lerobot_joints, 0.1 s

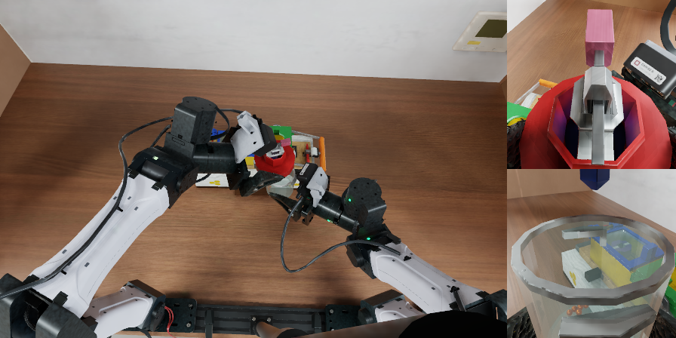R joints 21 69 17 38 -38 -11, 265 -39 179, 50 84 -19, 86 -51 4, 62. L joints -25 74 61 -24 44 27, 276 -4 274, 24 -87 -43, -96 -27 1, 79. Camera -32 33 836, 45 0 -89, 3 -100 2
{"right_j1.pos": 20.8, "right_j2.pos": 68.5, "right_j3.pos": 16.8, "right_j4.pos": 37.9, "right_j5.pos": -37.6, "right_j6.pos": -11.1, "right_grip.pos": 70, "left_j1.pos": -24.9, "left_j2.pos": 74.5, "left_j3.pos": 60.5, "left_j4.pos": -23.6, "left_j5.pos": 43.7, "left_j6.pos": 27.1, "left_grip.pos": 89}

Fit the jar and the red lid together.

{"right_j1.pos": 21.2, "right_j2.pos": 69.2, "right_j3.pos": 17.3, "right_j4.pos": 38.0, "right_j5.pos": -37.5, "right_j6.pos": -10.7, "right_grip.pos": 24, "left_j1.pos": -24.9, "left_j2.pos": 74.5, "left_j3.pos": 60.5, "left_j4.pos": -23.6, "left_j5.pos": 43.7, "left_j6.pos": 27.1, "left_grip.pos": 42}
